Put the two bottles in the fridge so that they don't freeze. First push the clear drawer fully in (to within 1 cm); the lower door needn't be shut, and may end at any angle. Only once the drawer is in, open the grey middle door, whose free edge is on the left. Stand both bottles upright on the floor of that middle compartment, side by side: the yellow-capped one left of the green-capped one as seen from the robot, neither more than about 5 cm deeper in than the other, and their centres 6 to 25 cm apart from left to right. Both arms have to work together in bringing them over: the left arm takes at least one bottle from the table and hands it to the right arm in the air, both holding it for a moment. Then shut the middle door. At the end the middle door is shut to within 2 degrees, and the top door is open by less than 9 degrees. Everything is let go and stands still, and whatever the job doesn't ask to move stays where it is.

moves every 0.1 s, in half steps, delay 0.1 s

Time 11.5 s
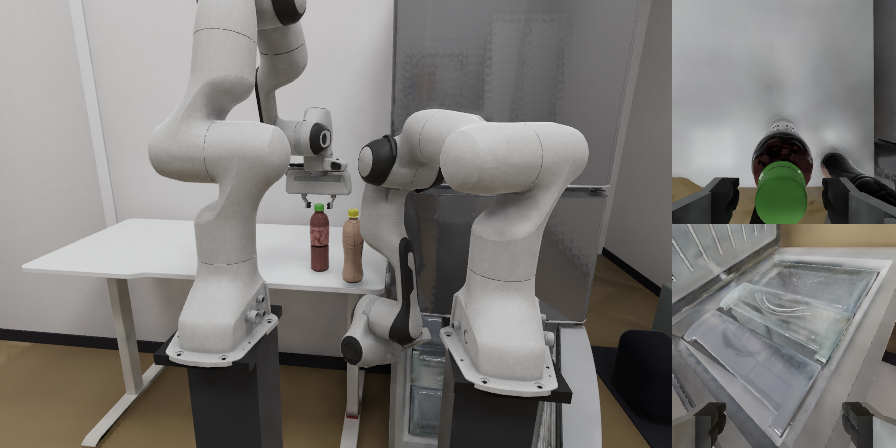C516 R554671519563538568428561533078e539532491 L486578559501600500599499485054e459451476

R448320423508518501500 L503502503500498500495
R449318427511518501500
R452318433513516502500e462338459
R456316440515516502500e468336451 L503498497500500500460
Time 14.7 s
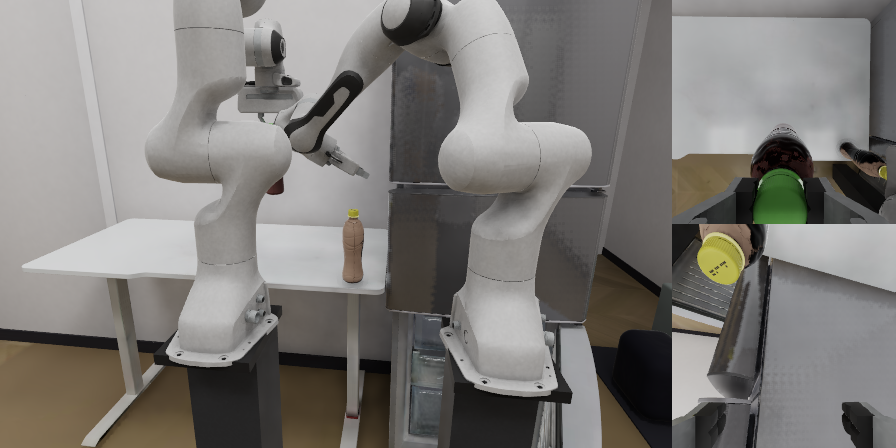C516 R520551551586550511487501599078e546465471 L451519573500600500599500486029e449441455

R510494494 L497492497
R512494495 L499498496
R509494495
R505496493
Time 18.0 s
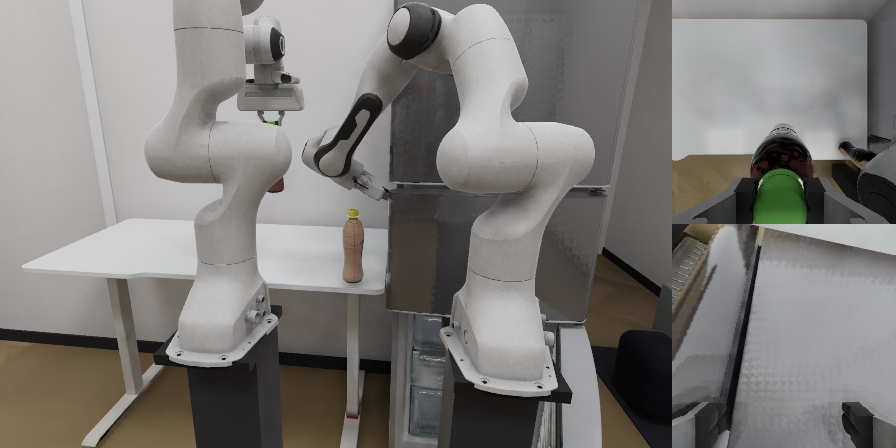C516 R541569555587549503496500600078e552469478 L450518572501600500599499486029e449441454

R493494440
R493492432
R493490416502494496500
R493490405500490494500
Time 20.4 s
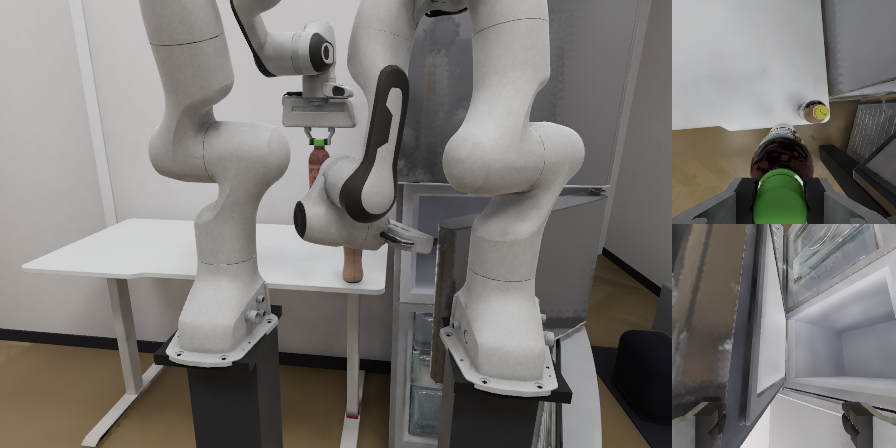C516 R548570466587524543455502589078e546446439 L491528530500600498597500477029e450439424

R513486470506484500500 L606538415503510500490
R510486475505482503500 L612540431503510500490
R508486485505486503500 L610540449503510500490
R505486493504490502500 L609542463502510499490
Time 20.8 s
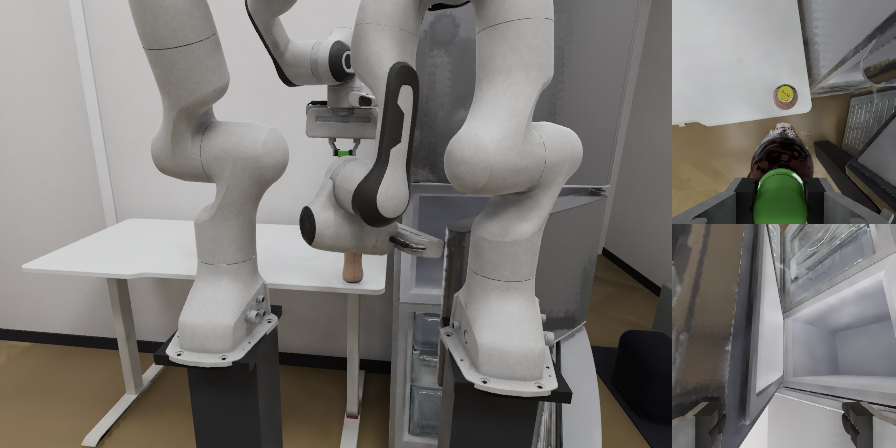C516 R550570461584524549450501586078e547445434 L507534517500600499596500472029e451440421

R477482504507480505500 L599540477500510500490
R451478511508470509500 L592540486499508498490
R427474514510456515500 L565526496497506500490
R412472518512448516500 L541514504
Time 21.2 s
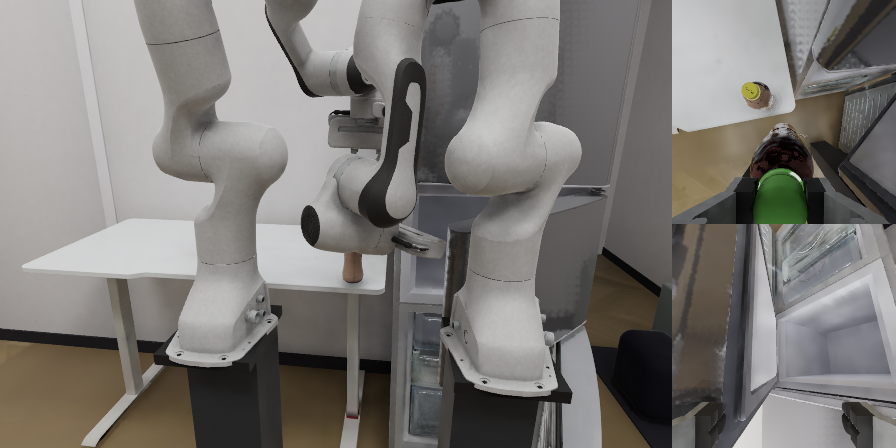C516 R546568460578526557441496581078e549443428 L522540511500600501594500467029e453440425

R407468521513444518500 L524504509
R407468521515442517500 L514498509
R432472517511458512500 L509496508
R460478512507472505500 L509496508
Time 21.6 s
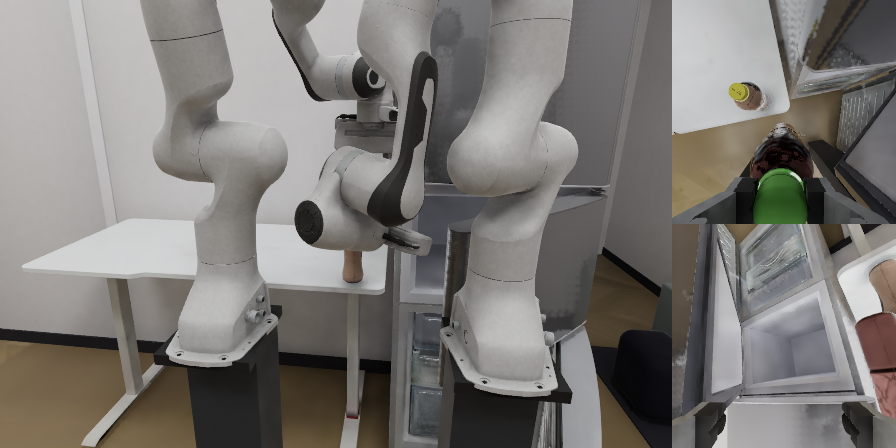C516 R534566462559529575425486564078e552442420 L524541511500600500594500466029e455439428

R480486507504484502500 L508496506
R488490508502490499500 L504500505
R488492508502492499500
R487492506502492499500
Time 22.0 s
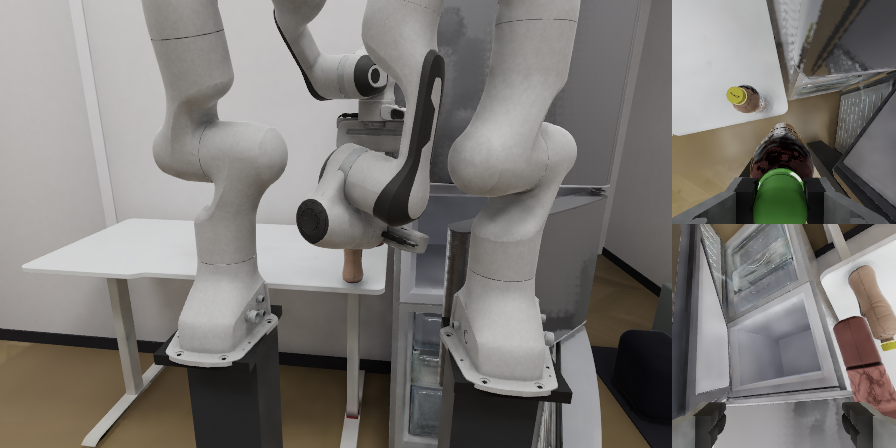C516 R532565463556528578423484561078e553441417 L525541512501600500594499466029e455439428

R488492505502492499500
R491494502 L496498498
R496496501 L497496497
L497496497
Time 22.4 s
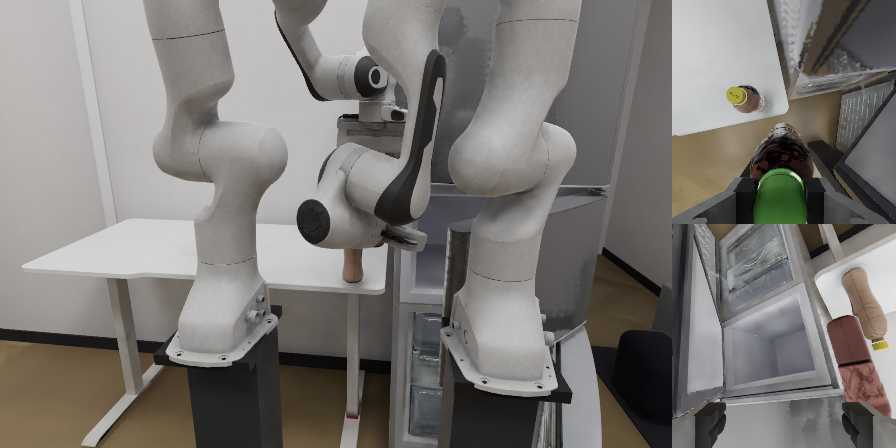C516 R531564463553527580420484558078e554441416 L525541512500600500594500466029e455439429

L499496498
L497498500
hold
hold
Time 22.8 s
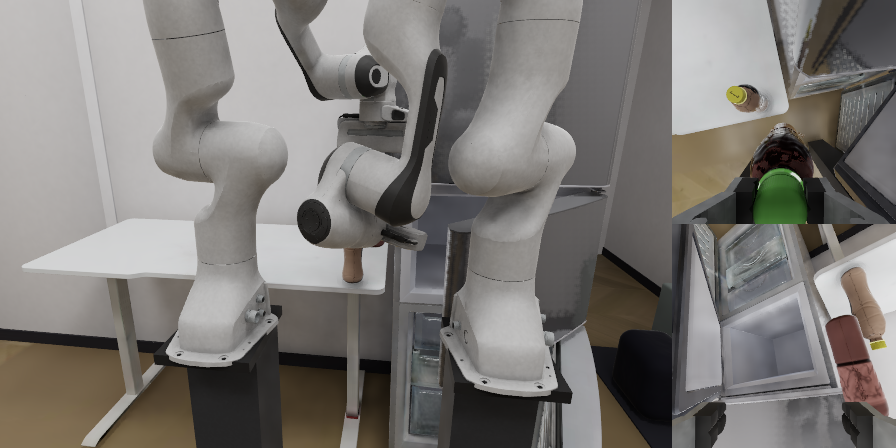C516 R531564463553527580420484558078e554441416 L525541512500600500594500466029e455439429

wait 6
R498502501e500500503
R495502504e498500507
R492504509497498500500e495502512
R488506516496496498500e492502521
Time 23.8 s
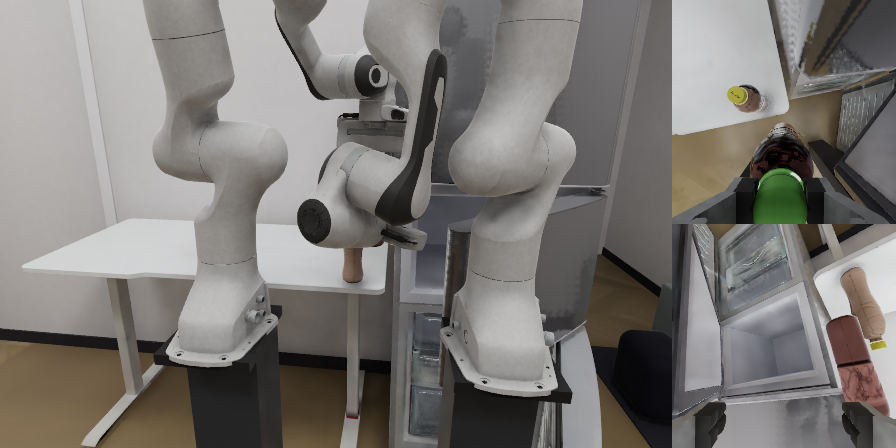C516 R531564464553527581420484558078e554441416 L525540512500600500594500466029e455439429

R483510523495494497500e487504528
R480512528496492495500e479506534
R477516531496492493500e471508539
R475520538496492493500e462512544
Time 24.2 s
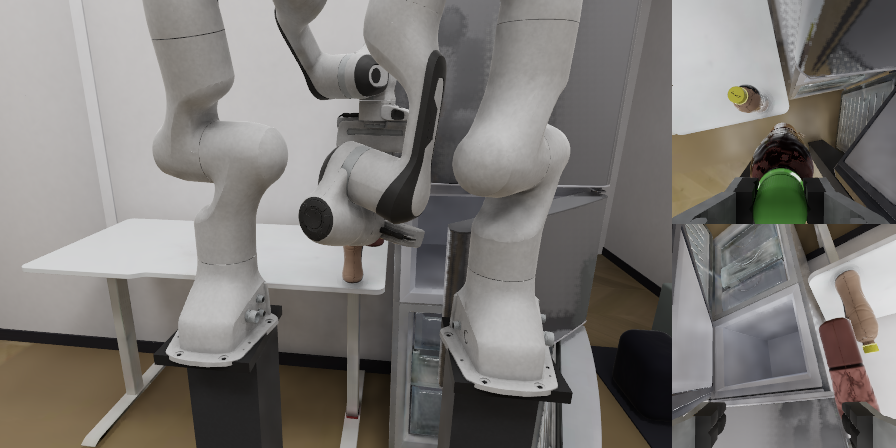C516 R529564468550528582417486555078e554441418 L525540512500600500594500466029e455439429

R473522545496492490500e456514547
R473522551498490489500e450516544
R472522556502490487500e445520538
R475520562505488485500e441522530
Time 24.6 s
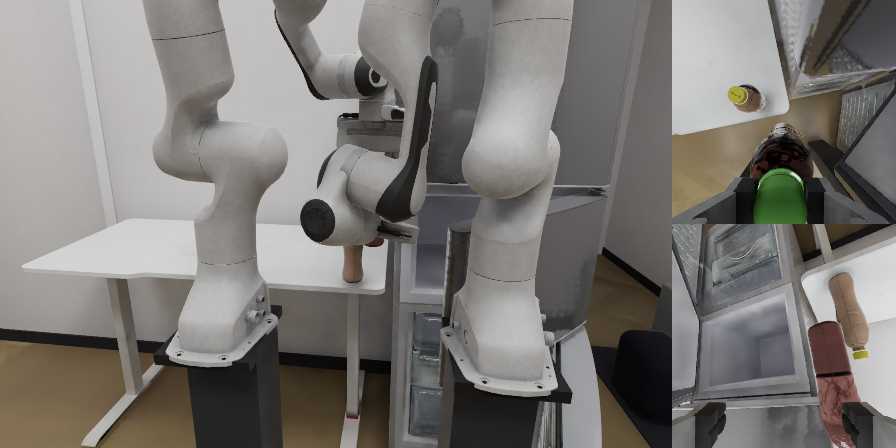C516 R526566476545527585413490549078e550442423 L525541512500600500594500466029e455439429

R476516566507488483500e438524523
R480510571510488484500e437524516
R480504574512488484500e438524509
R481498575515490484500e440524502
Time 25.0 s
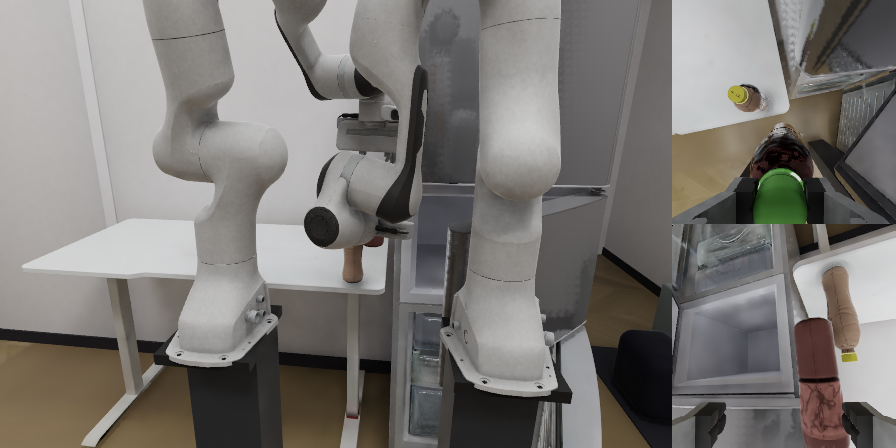C516 R525567484541522589410494543078e546444425 L525541512500600500594500466029e455439429

R481492572515490484500e442524498
R481488570517490485500e445522492
R482486564517490485500e451522490
R482484556516492488500e455520489
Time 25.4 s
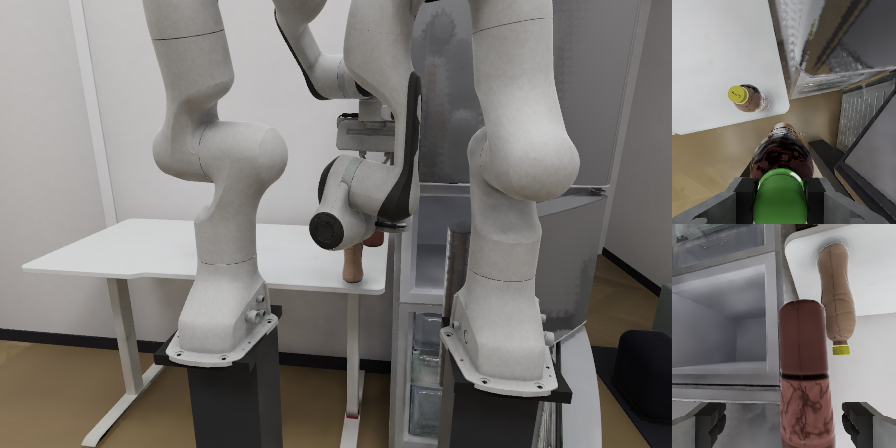C516 R523565495536513592407498536078e541446425 L525541512500600500594500466029e455439429

R484486546515494490500e460518490
R485490534512496492500e465516491
R487494525509498495500e471514491
R489496518507500496500
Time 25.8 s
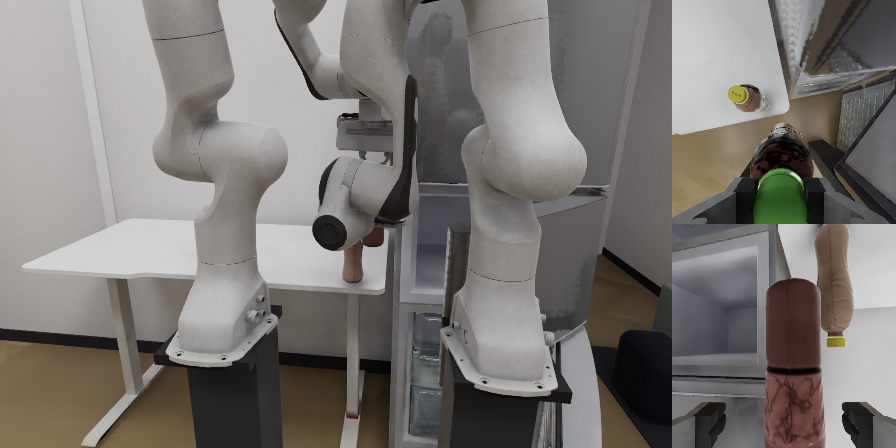C516 R522563499534508594406500534078e539446424 L525541512500600500594500466029e455439429

R489498512506500498500
R491498511
R491498511
R492498512
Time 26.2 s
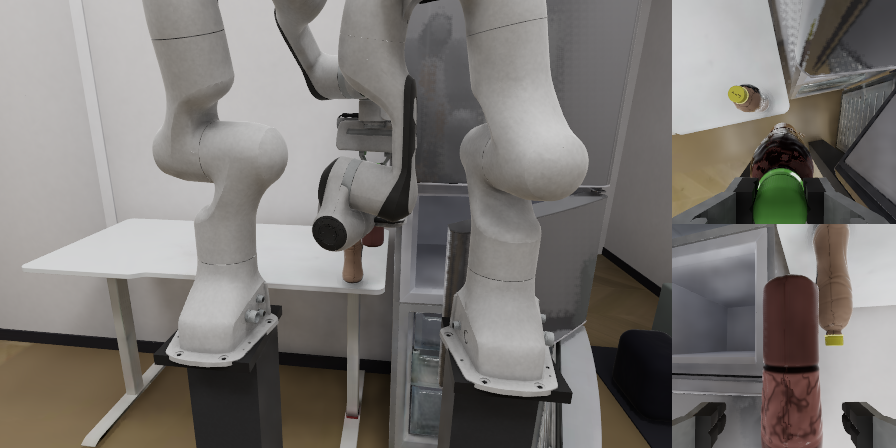C516 R522563499533508594406500534078e538447424 L525541512500600500594500466029e455439429

R494500511
R495500507
R498500504
hold
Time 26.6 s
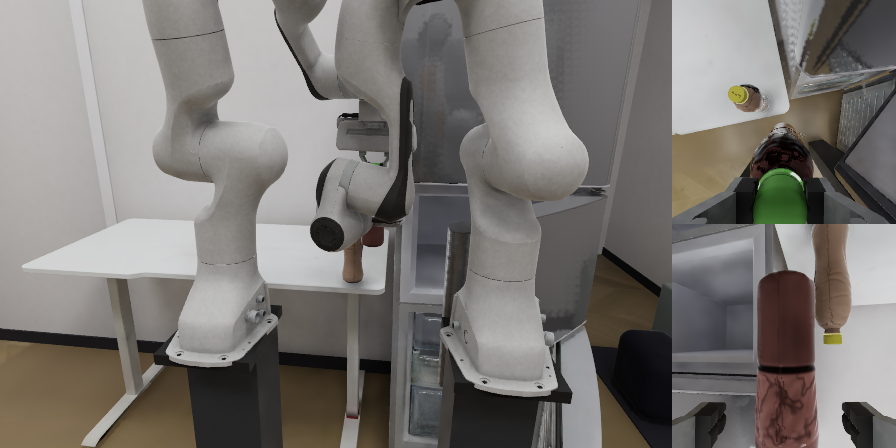C516 R521563501534506594406500534078e536448424 L525541512500600500594500466029e455439429

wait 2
R502498499
R502498499
R502498499
R502498499
R502498499
R502498499
R502498499
R502498499
R503498497
R502498499
R500498497
R500498497
hold
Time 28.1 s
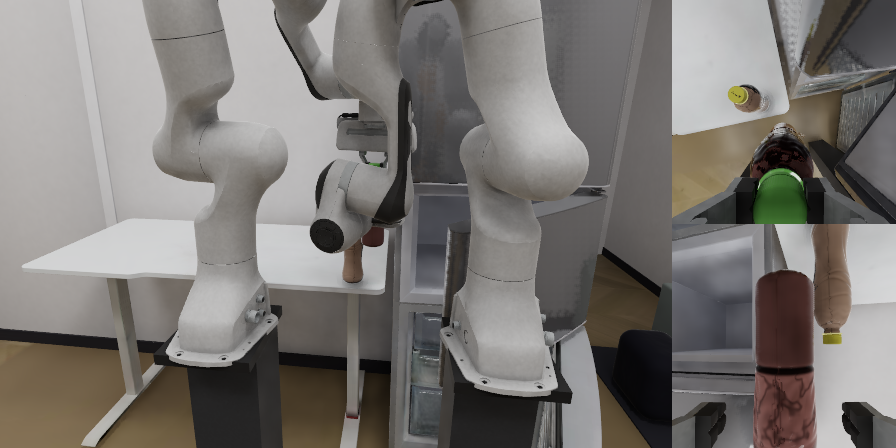C516 R521563501534505594406500534078e535448424 L525541512500600500594500466029e455439429

hold
R509502519
R515504538
R518508551
R514510543
R511516543497500500496
R506518540
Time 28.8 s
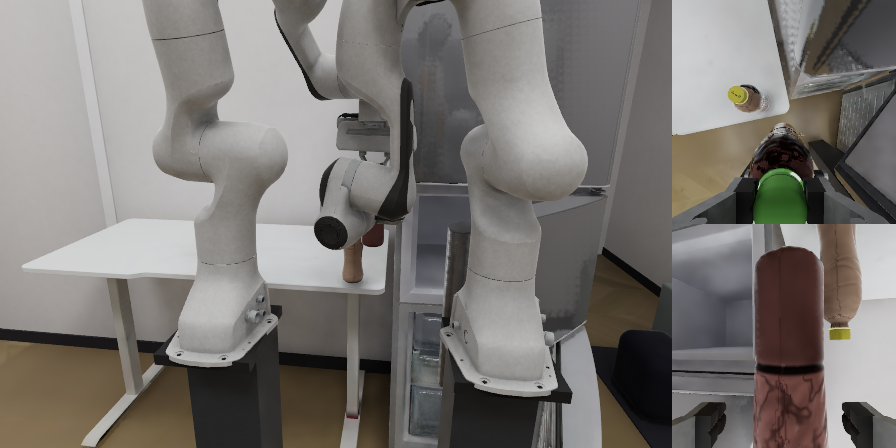C516 R524562506535504594406499535078e536448425 L525541512500600500594500466029e455439429

R503520540
R505520539497498500505
R503522537
R502522530
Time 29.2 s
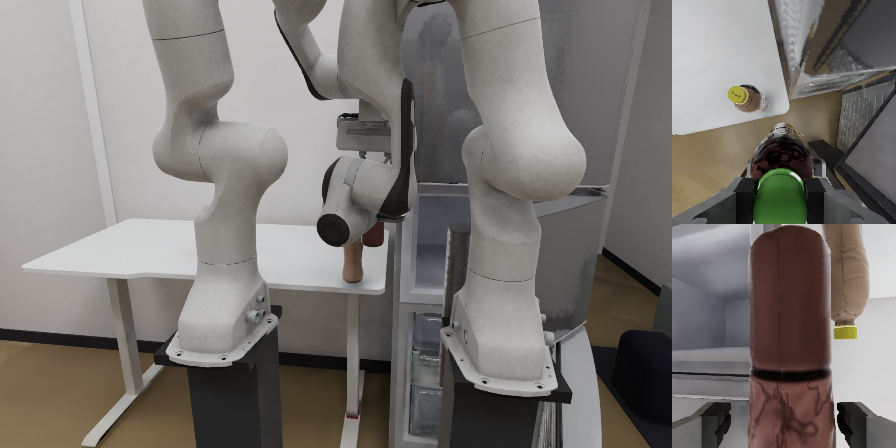C516 R525562509535504594406499535071e536448427 L525541512500600500594500466029e455439429

R501522528
R502520530
R504520531
R502520530
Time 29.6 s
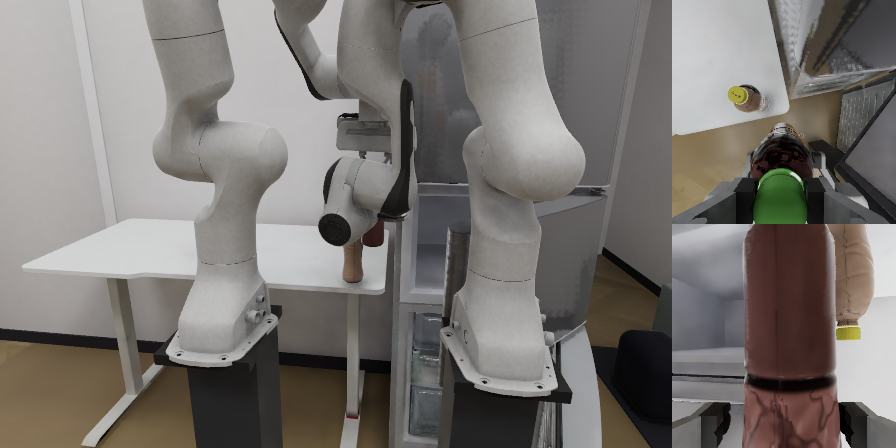C516 R526562512535504594406499535072e535449427 L525541512500600500594500466029e455439429

R500520524
R497520518
R498520515
R498518515496496498460
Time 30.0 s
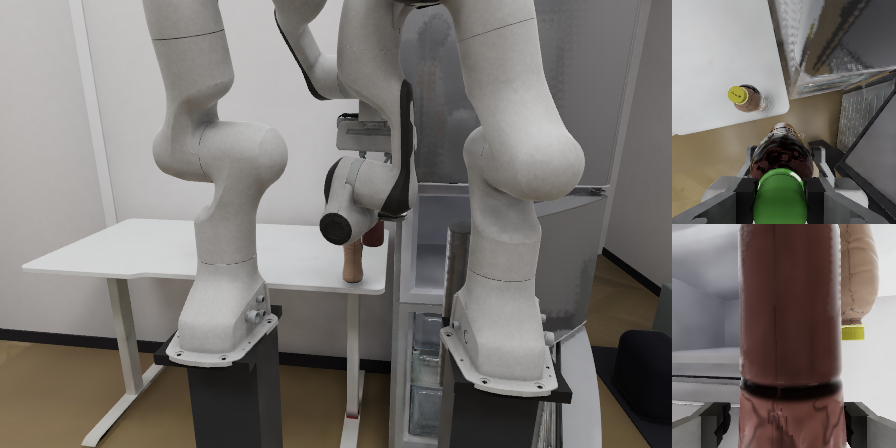C516 R526562513535504594406499535072e534449428 L525541512500600500594500466029e455439429

R498518515496496498460
R502516511496498498460
R502516511496498498460
R504516510496500498460
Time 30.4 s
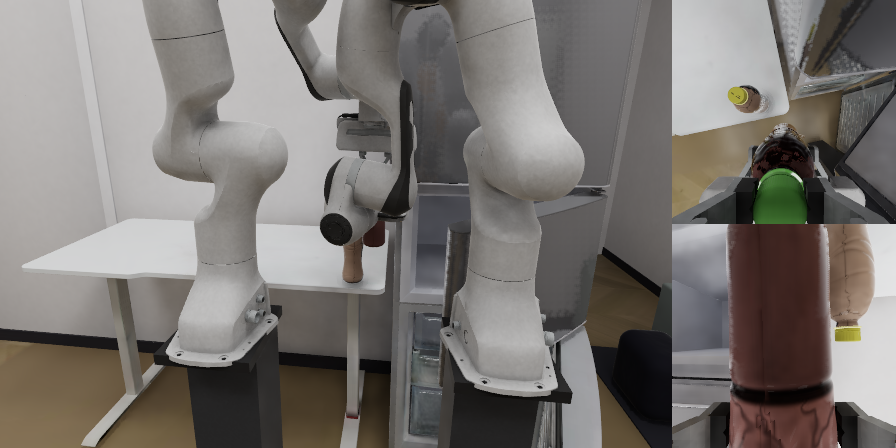C516 R525563514534504594406499534062e534449428 L525541512500600501594500466029e455439429

R504514510
R504514507 L502496496
R504512507 L502496496
R504512507 L500496494
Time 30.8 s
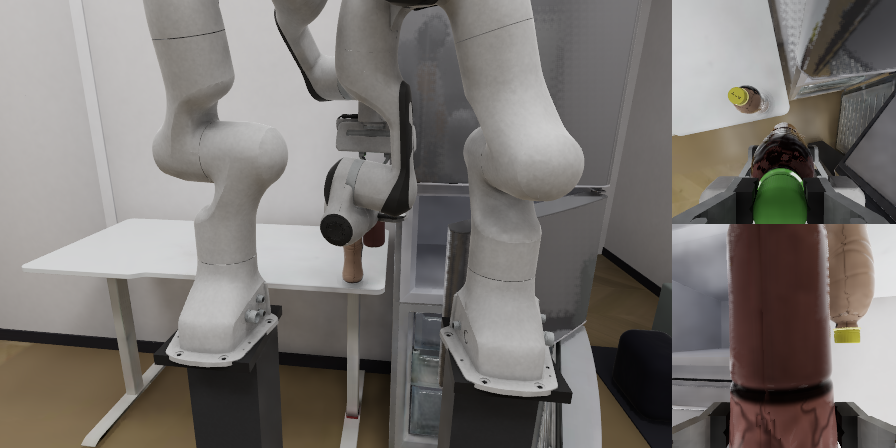C516 R525563514534504594406499534062e533450428 L524541513500600500594500466029e455439429

R505512506 L500496494
R505512506 L500496494
R505512506 L500496494
R505512506 L500496494
R505512506 L500496494498500501522
R505512506 L502496496498500501522
R505512506 L500496494498500501522
R501500507 L502500496
R494490505 L500508497
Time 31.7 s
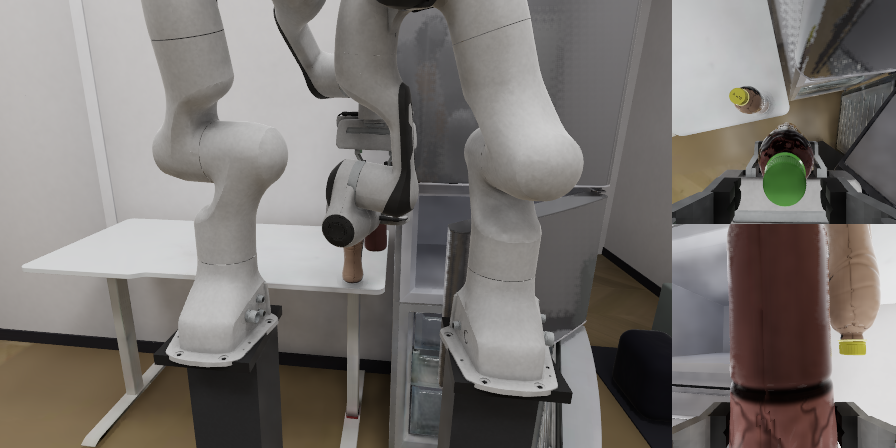C516 R527566514534507594406501534062e532450429 L525539512500600501594500466052e455439428

R490486504 L500512500
R492488499 L501514502
R496490498 L501514502
R499490496 L501512502
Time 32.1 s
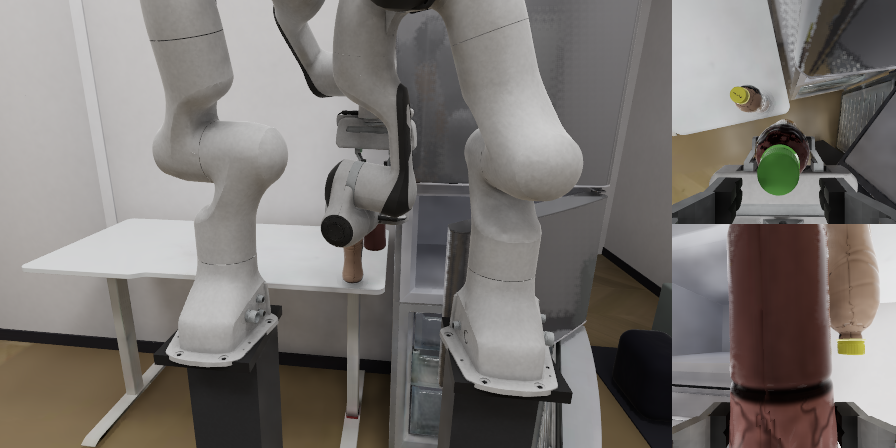C516 R526566515534506594406500534062e531451429 L524539512499600500594501466050e455439427

R502492496 L503508503
R500492494 L503504503
R500494494 L501500504
R500496494 L502498506
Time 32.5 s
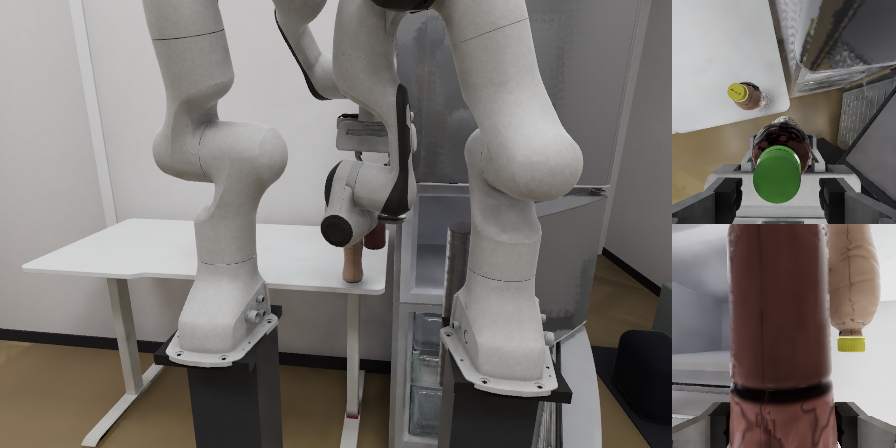C516 R526565515534505594406500534062e531451429 L524541511499600499594501466050e455439429

R527510495500512500490 L502478506
R556526494501524502490 L502458506
R565530496503528500490 L501454504
R578544501503532500490 L487446501
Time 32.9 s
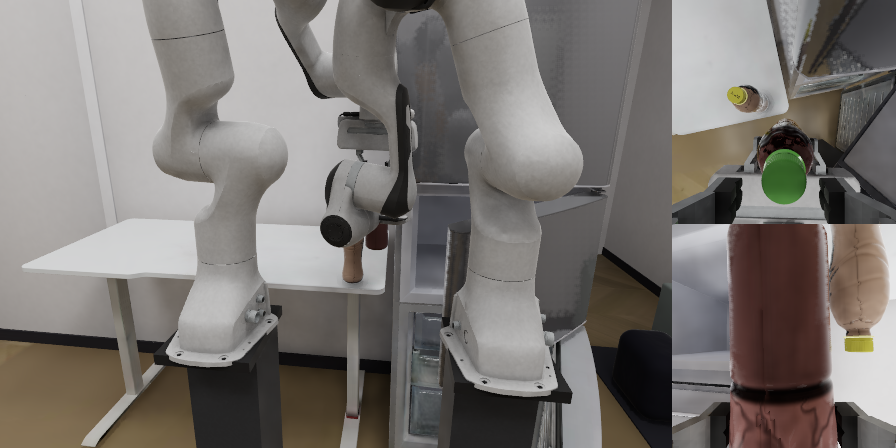C516 R530566514540505591408500540062e530452429 L526538513500600500594500466050e455439428

R585556505503536500490 L473442500
R586564507503538500490 L465440499
R587572511503538500490 L440448505
R584576514501538502490 L419456508
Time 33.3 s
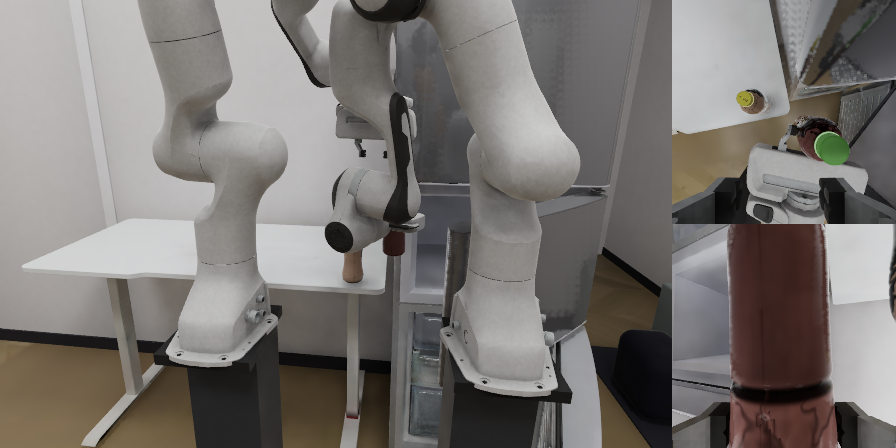C516 R541570514553504585415500553062e526455431 L524532514500600500594500467050e453439425

R585580515501538502490 L403464511
R563566514501528502490 L417476506
R566566514501528502490 L412480503
R570566513501528502490 L409482503
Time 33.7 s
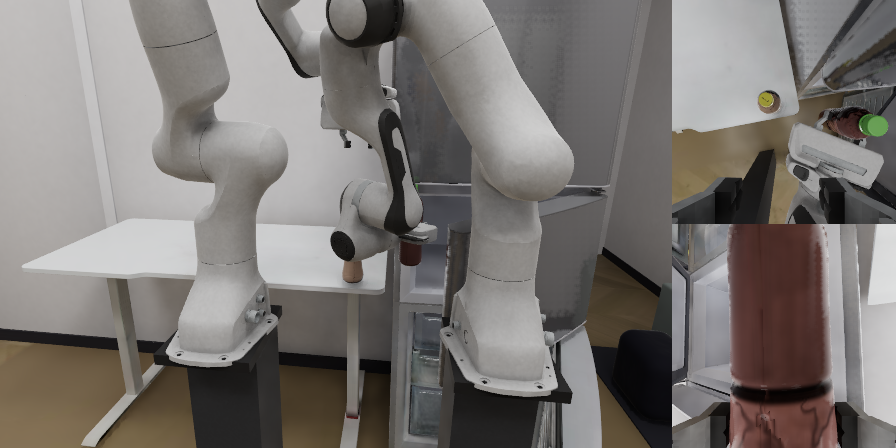C516 R553578515566504575425500566062e518463437 L513527517501600500595499468050e450440421

R581570514503532503490 L398478505
R567560513503526503490 L415482500
R573562513501526502490 L411480501
R577562512501526502490 L406480502501506504500
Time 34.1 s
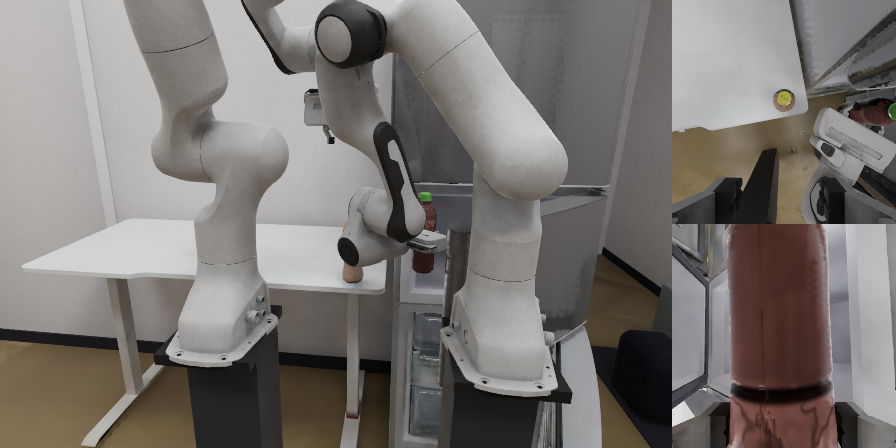C516 R562583516574504567432500574062e515468442 L503525519502600499595498468050e448441418

R587568511501528502490 L395478505501506504500
R570558510503524503490 L413484502
R574558512503522503490 L411482501
R579560511503520503490 L408482501501504504500
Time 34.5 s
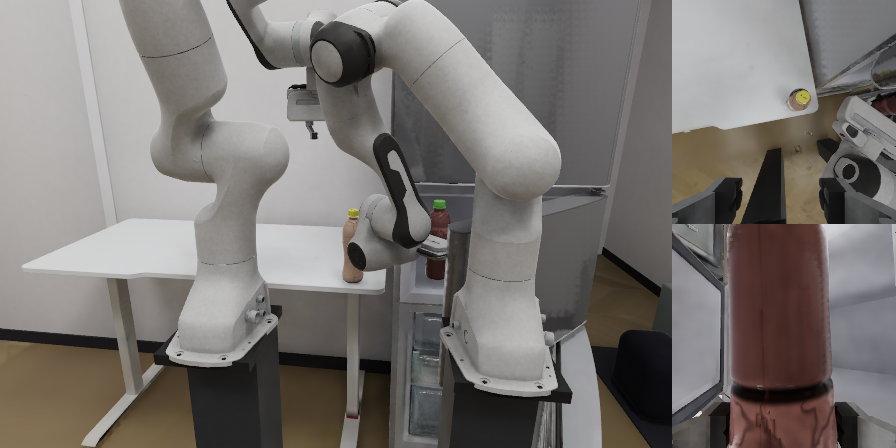C516 R573589517581504559441500581062e512475449 L491522522502600500595498468050e446441414

R589564510501522502490 L398480502501504504500
R575554509501518502490 L416484499
R578554516503514500490 L414482499
R582552524504510502490 L409482500500504506500
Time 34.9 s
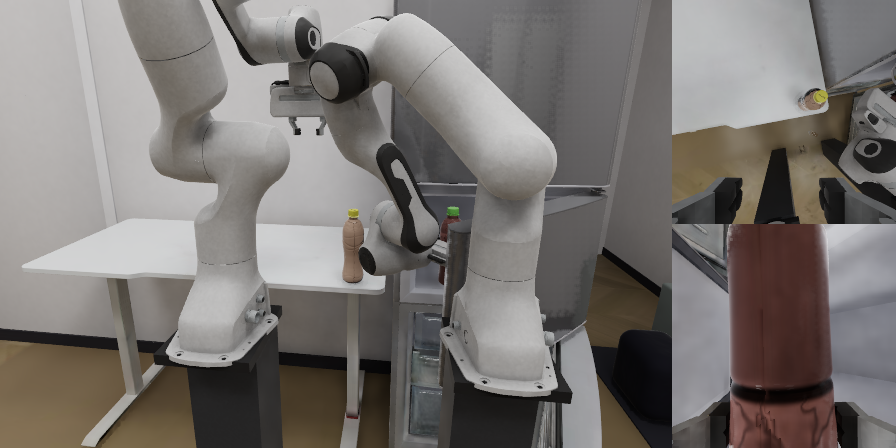C516 R583594519585504552448500585062e512482456 L480520525502600500595498468050e445442412

R590554533503508503490 L399480503500504506500
R576546529 L419484499498504504500
R578542540501500502490 L418480500
R579540550501494502490 L415478503498506504500
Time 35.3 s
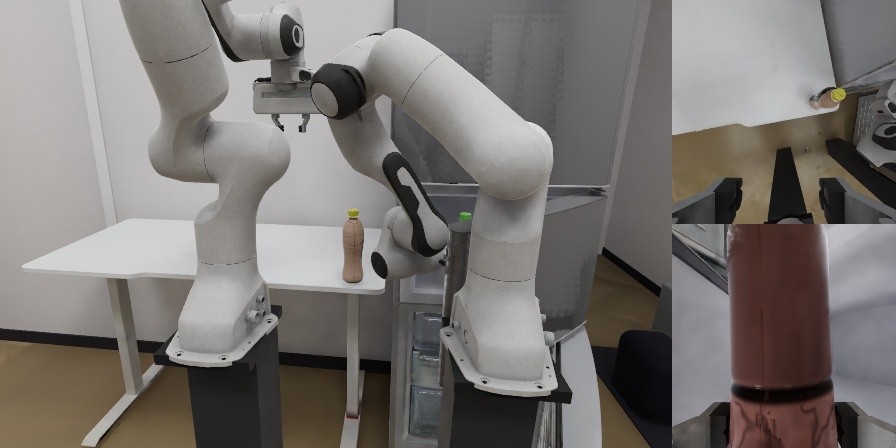C516 R591598522586504550450499587062e512487461 L469518527502600500595498468050e445442411

R584540562501490502490 L403472508500506506500
R572534549501492502490 L422476505498504504500
R573530553501488502490 L448482498
R571528560500482503490 L472488493498504504500
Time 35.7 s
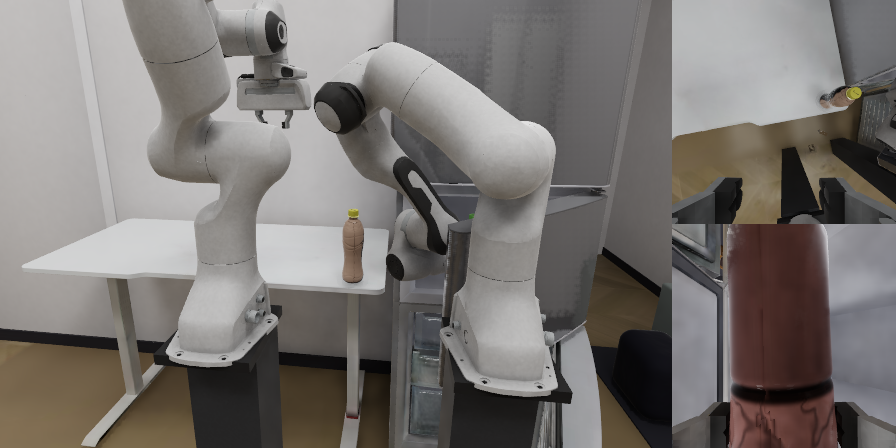C516 R600600529584503554446499584062e514493467 L459516529502600501595498468050e444442411

R571524563500478503490 L486492491498506504500
R578522570498478501490 L488494489498506504500
R583522573498476501490 L488494489498506504500
R578522567498478501490 L489494491
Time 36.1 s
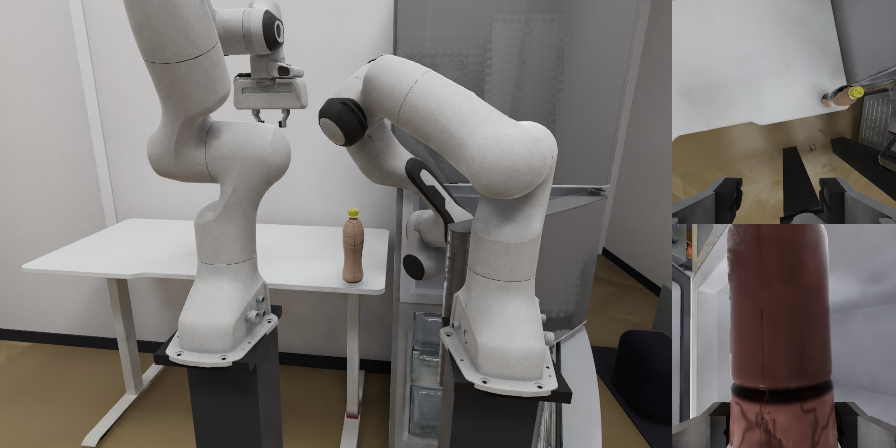C516 R608601540575503566434499575062e516500473 L457516529501600500594499467050e444443410

R578528565498480501490 L492494494
R573534559498482501490 L493496495
R567536553500484500490 L496498498
R556532539500490500490
